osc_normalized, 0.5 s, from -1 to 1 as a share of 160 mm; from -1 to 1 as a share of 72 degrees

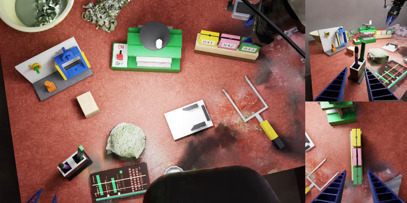R 524 -269 149, 14 34 -93, 95 -31 3, 49. L 155 304 122, 88 -48 -6, -48 -88 2, 40. Camera 133 36 1120, 23 -3 -97, -12 -99 0

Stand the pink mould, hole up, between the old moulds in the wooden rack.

done
